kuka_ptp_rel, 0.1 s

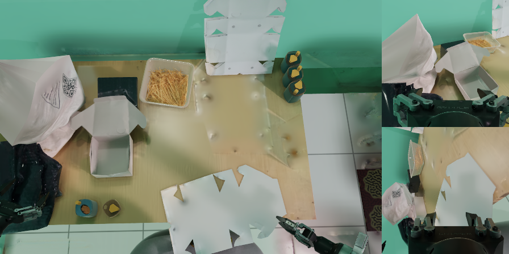R joints -49 8 -65 95 127 3 -52, 183 -269 92, 53 73 -43, -28 -33 -90, 58. L joints 106 -63 -85 -114 -22 25 57, 295 462 252, 75 -28 -60, -36 -93 -2, 104. Camera 163 18 1208, 29 -1 -96, -2 -100 0

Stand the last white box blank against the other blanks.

R: PTP_REL {A1 -1.26, A2 4.46, A3 -0.44, A4 -7.94, A5 -1.19, A6 0.06, A7 -7.54}
R: GRIP(45.2)
